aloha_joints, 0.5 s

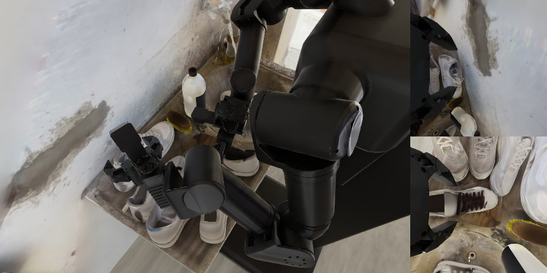R joints 107 -172 -59 -107 -147 -9 -63, 199 80 42, -1 5 -100, 23 -97 -5, 99. L joints 19 7 28 -153 -16 69 -55, 380 337 267, 79 -20 -57, -24 -97 0, 103. Camera 5 483 887, 30 -43 -85, -82 -57 0
[0.326, 0.117, 0.493, -2.663, -0.277, 1.199, -0.967, 1.00, 1.876, -2.993, -1.025, -1.873, -2.574, -0.152, -1.101, 0.96]

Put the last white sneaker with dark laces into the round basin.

[0.326, 0.117, 0.493, -2.663, -0.277, 1.199, -0.967, 1.00, 1.922, -2.977, -1.064, -1.858, -2.527, -0.113, -1.133, 0.37]
